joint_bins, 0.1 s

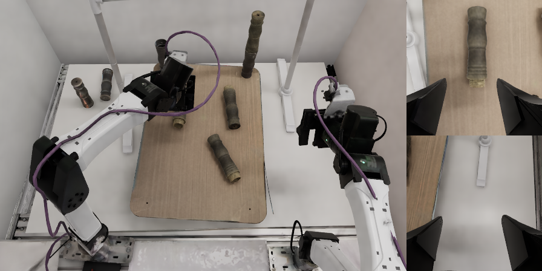R joints -5 55 53 -29 -9 -5, 306 -294 256, 85 12 -51, 14 -99 -1, 80. L joints -33 97 88 -40 -23 -24, 392 99 230, 72 -2 -69, -3 -100 0, 67. Camera -141 -3 961, 50 1 -87, 5 -100 1

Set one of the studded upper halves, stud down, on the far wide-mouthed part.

128 128 128 128 128 128 229 132 146 148 111 139 128 190
